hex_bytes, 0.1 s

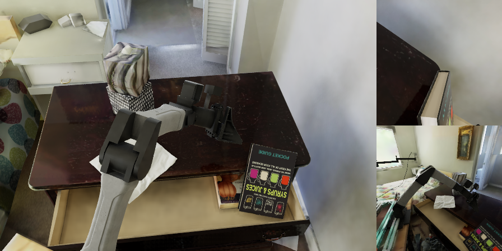R 142 759 633, 94 33 1, 22 -60 -77, 54. Camera 860, 0 74 67, 100 0 0

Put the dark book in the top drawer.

7FC7E58247F57FB7E040A
